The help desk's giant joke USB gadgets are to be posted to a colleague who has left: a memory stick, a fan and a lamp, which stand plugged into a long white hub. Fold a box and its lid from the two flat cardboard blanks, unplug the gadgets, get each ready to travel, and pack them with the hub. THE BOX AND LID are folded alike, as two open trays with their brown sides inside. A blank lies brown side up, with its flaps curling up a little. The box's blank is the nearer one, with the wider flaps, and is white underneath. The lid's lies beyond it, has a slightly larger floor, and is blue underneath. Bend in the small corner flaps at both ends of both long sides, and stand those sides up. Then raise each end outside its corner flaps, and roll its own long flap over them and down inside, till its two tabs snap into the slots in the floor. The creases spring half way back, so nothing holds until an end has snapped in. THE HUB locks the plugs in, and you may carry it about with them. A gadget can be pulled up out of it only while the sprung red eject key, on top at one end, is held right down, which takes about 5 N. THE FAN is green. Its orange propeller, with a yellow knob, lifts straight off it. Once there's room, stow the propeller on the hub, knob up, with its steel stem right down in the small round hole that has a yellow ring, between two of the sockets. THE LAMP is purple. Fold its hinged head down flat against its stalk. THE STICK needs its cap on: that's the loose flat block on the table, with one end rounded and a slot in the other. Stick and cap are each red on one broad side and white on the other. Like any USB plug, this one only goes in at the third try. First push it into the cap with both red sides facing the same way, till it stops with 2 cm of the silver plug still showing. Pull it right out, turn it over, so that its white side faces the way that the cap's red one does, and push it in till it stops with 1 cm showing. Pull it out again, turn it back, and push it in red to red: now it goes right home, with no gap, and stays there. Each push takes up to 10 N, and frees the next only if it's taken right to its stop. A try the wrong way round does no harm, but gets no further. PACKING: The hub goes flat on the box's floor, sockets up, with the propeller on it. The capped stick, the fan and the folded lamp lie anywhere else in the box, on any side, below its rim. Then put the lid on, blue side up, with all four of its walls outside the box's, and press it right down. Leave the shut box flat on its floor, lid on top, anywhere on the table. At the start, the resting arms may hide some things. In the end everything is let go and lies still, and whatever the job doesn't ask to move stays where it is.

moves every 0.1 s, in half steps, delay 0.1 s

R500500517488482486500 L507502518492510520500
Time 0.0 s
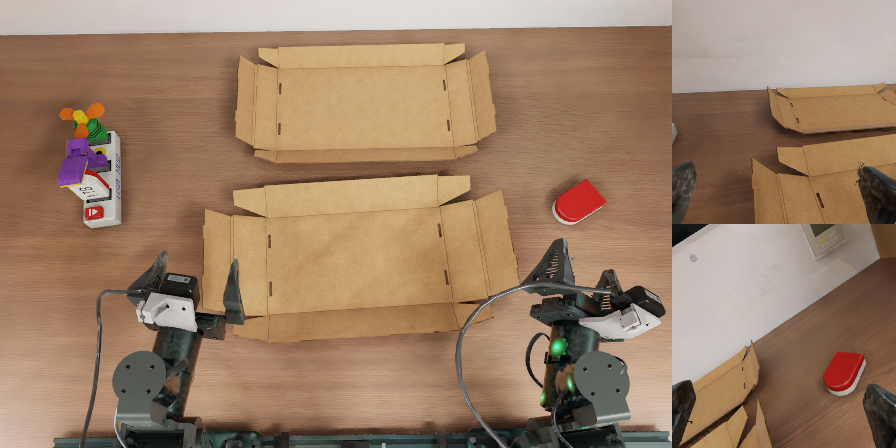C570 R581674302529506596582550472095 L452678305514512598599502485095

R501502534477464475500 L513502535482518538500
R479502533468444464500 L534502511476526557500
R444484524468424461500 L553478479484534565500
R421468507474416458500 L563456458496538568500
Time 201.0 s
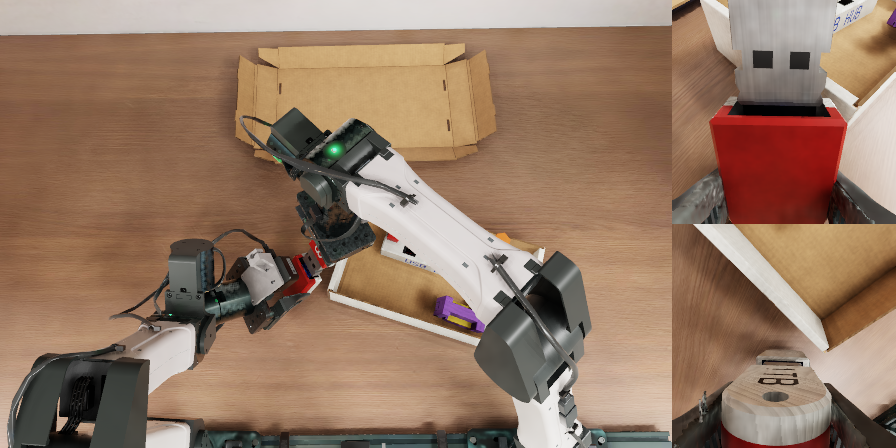C570 R496687312491600497547502412046 L484712304576554536544498410052

R501496499 L493528482490498504490
L493528482490498504490
L494528480489498506490
L493530479489498506490
L493528482489498506490
L493528482489498506490
L493528482489498506490
L493528482489498506490
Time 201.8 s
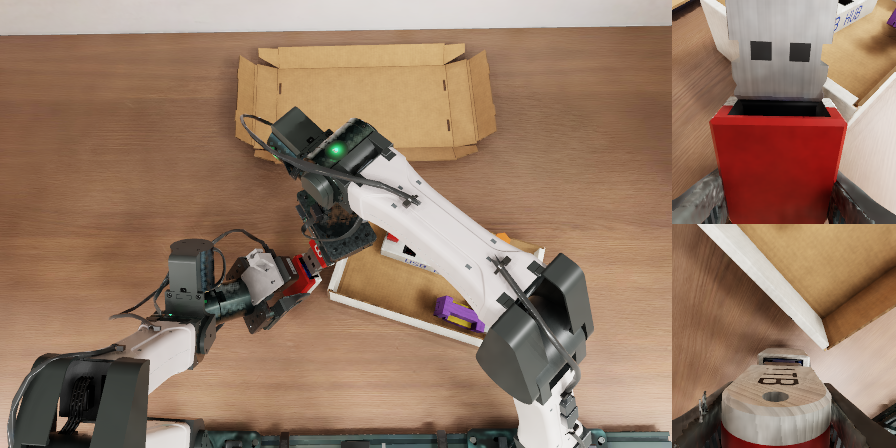C570 R496686312490599497547502412046 L484712304576554536544498410052

L493528482490498504490
R506508500497500497490 L493528482490498504490
R508514500 L494528480489498506490
R507514501 L493530479489498506490
R504518499 L493528482489498506490
R499518499496500496490 L493528482489498506490
R497520497496500496490 L494528480489498506490
R494522497496498496490 L493528482490498504490
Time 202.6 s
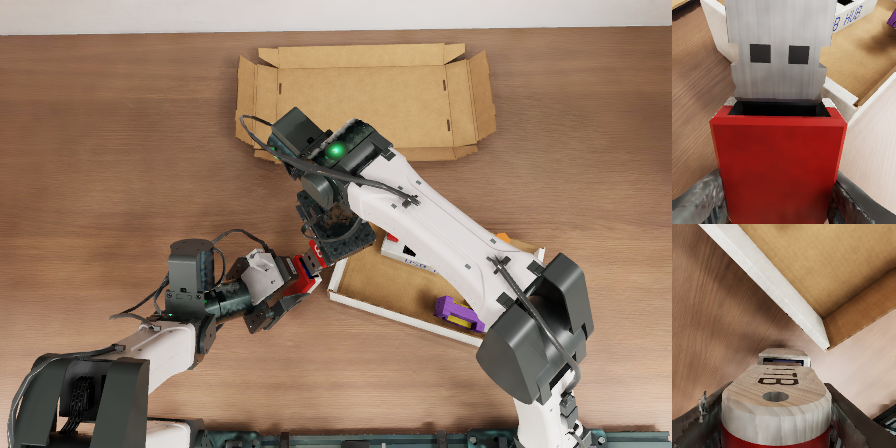C570 R496686312490599497547502412046 L484712304576554536544498410052

R490524496494498494490 L493528482490498504490
R487528496494498494490 L493528482489498506490
R489526497494498494490 L493530479489498506490
R492526500494500494490 L493528482489498506490
R494524503496500496490 L493528482489498506490
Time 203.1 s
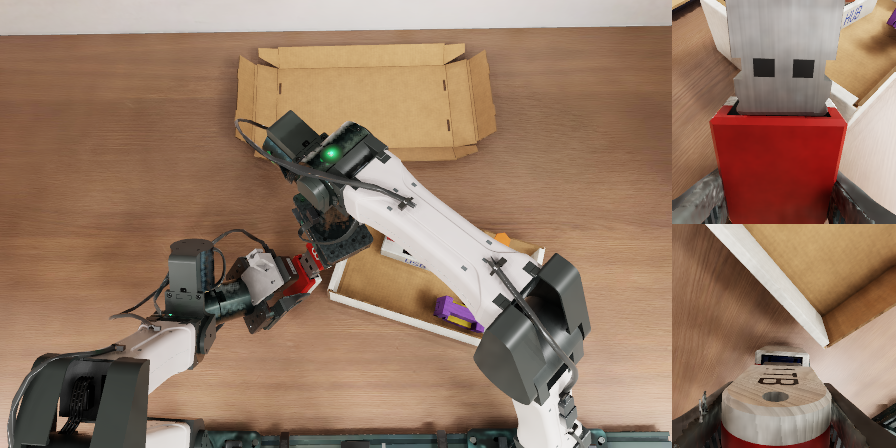C570 R495687311490599497548502412046 L484712304576554536544498410052

R496524501496500496490 L493528482489498506490
R496524501494500494490 L493528482489498506490
R496524501494500494490 L493528482490498504490
R496524501496500496490 L493528482490498504490
R496524501496500496490 L494528480489498506490
R497524500494500494490 L493530479489498506490
R497524500494500494490 L493528482489498506490
R496524501496500496490 L493528482489498506490
R496524501496500496490 L493528482489498506490
R497524500494500494490 L493528482489498506490
R497524500494500494490 L493528482490498504490
R496524501496500496490 L493528482490498504490
R496524501496500496490 L494528480489498506490
R497524500494500494490 L493530479489498506490
R497524500494500494490 L493528482489498506490
R496524501496500496490 L493528482489498506490
R496524501496500496490 L494528480489498506490
R497524500494500494490 L493528482489498506490
R497524500494500494490 L493528482489498506490
R496524501494500494490 L493528482489498506490
R496524501496500496490 L493528482489498506490
R496524501496500496490 L493528482490498504490
R504514499 L493528482490498504490
R513504498497504497490 L493528482489498506490
R507508498497502497490 L493530479489498506490
R503512497 L493528482489498506490
R500514494 L493528482489498506490
R497516494496500496490 L493528482489498506490
R493520493496498496490 L493528482489498506490
R491522494496498496490 L493528482489498506490
R491522494496498496490 L494528480489498506490
R491520494494498497490 L493528482490498504490
R493520496494498497490 L493528482490498504490
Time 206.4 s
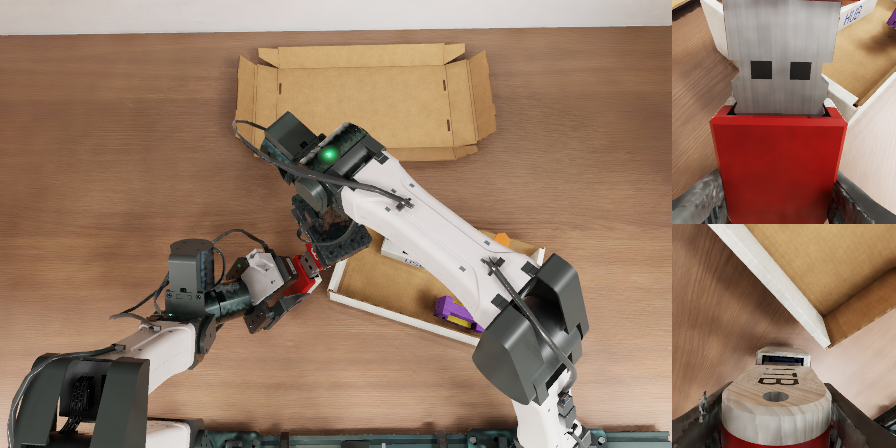C570 R495687311491600498549503413046 L484712304576554536544498410052

R493520496494498497490 L493528482489498506490
R493522496494498497490 L493530479489498506490
R493520496494498497490 L493528482489498506490
R493520496494500497490 L493528482489498506490
R493520496494498497490 L493528482489498506490
R493520496494498497490 L493528482489498506490
R493520496494500497490 L493528482489498506490
R493520496494500497490 L493528482490498504490
R493522496494498497490 L493528482490498504490
R493520496494498497490 L494528480489498506490
R493520496494500497490 L493530479489498506490
R493520496494500497490 L493528482489498506490
R493520496494500497490 L494528480489498506490
R493522496494498497490 L494528480489498506490
R493520496494498497490 L493528482489498506490
R493520496494500497490 L493528482489498506490
R493520496494500497490 L493528482489498506490
R493520496494500497490 L493528482489498506490
R493520496494498497490 L493528482490498504490
R493520496494500497490 L493528482489498506490
R493516496 L493528482489498506490
R493512496 L493528482489498506490
R493512496 L493528482489498506490
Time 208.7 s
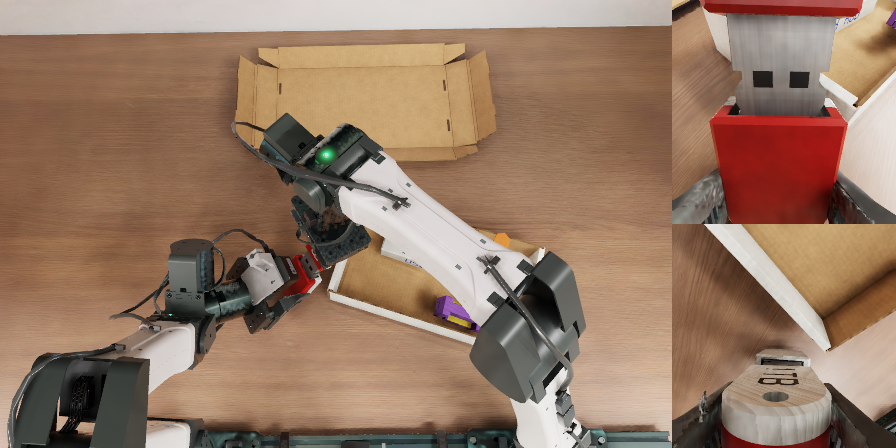C570 R495688311492600497549502413046 L484712304576554536544498410052

R490518490494500497490 L493528482489498506490
R487522485494502494490 L493528482489498506490
R483530480493502496490 L493528482489498506490
R481538476490500496490 L493528482489498506490
R483538478489498497490 L493528482489498506490
R480542475487498499490 L493528482489498506490
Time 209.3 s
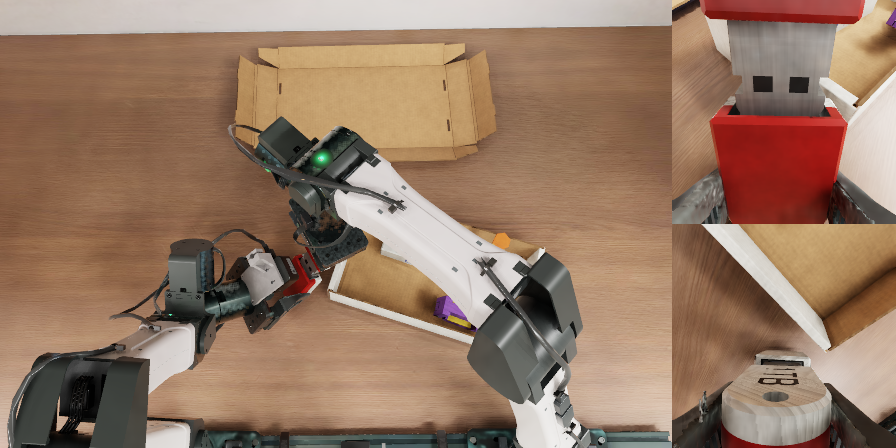C570 R494689311494600498547501412046 L484712304576554536544498410052

R481542473486496500490 L493528482489498506490
R481546471484496499490 L493528482489498506490
R478550468483496500490 L493528482489498506490
R477552466482496499490 L493528482489498506490
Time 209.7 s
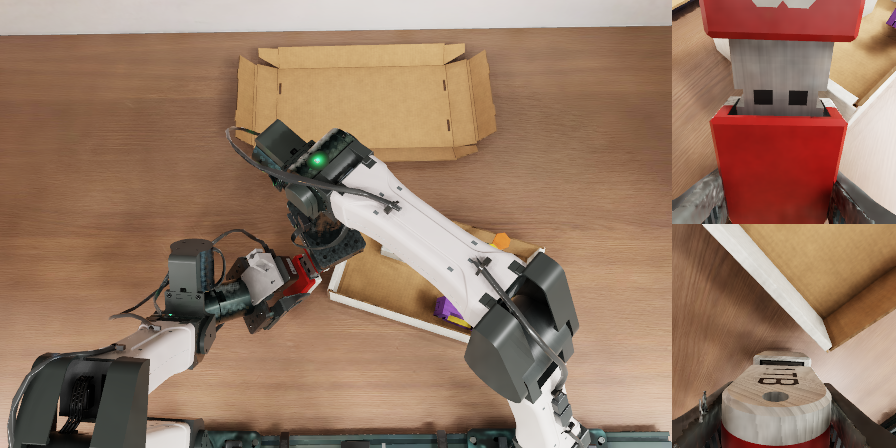C570 R494689311494600498547501412046 L484712304576554536544498410052

R477556464482494499490 L493528482489498506490
R477554464482494499490 L493528482489498506490
R480550464483494500490 L493528482489498506490
R480550464483494500490 L493528482489498506490
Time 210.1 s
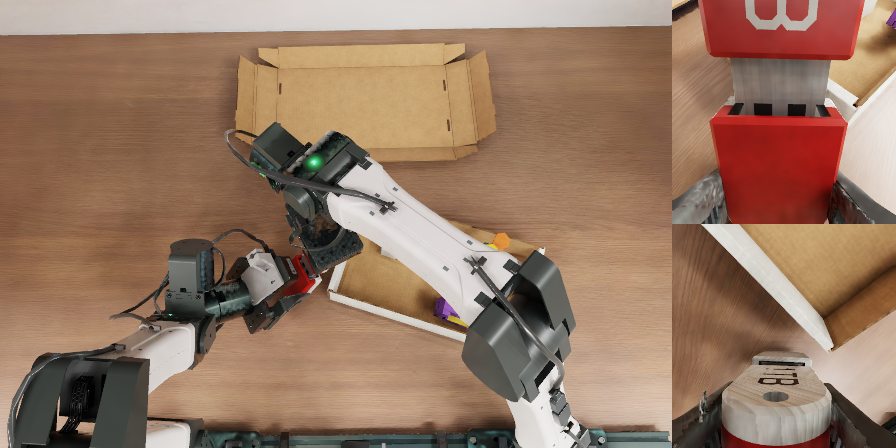C570 R493691310495600498547500412046 L484712304576554536544498410052

R481548465483494500490 L493528482489498506490
R481548465483492500490 L493528482489498506490
R481548465483492500490 L493528482489498506490
R481548465483494500490 L493528482489498506490
R481548465483494500490 L493528482489498506490
R481548465483494500490 L493528482489498506490
R481548465483494500490 L493528482489498506490
R481548465483494500490 L493528482489498506490
R487536473486494500490 L493528482489498506490
R494524483492496500490 L493528482489498506490
R497512492496498501490 L493528482489498506490
R503500500501500501490 L493528482489498506490
R506494506 L493528482489498506490
R509488508503500503490 L493528482489498506490
R513478510 L493528482489498506490
R517470511 L493528482489498506490
R519462512 L493528482489498506490
R520452514 L493526482489498506490
R523444517504498504490 L491528483490496507490
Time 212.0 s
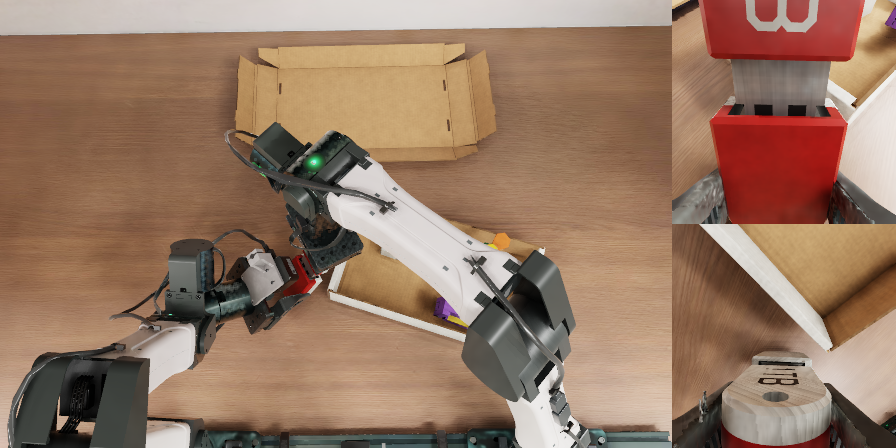C570 R494690311495600497547500412046 L484712304576554536544497410052

R523448517504498504490 L491528483490496507490
R517458514504500504490 L491528483490496507490
R513470513504500504490 L491528483490496507490
R513476510 L491528483490496507490
